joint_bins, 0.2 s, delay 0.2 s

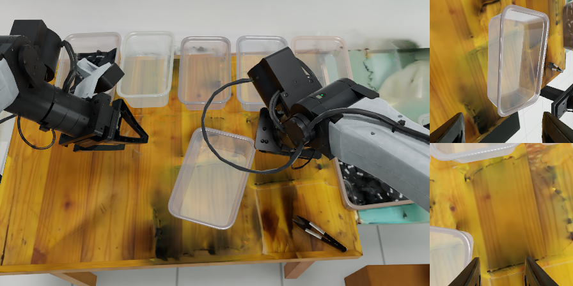R joints 32 93 66 -43 10 40, 322 -97 106, 39 3 -92, -14 -99 -10, 34. L joints 0 95 74 -68 40 8, 297 156 150, 1 -65 -76, -15 -76 64, 59. Camera 0 4 707, 46 2 -89, 1 -100 -2

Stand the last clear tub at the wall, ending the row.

141 130 129 124 133 144 88 128 128 128 128 128 128 155
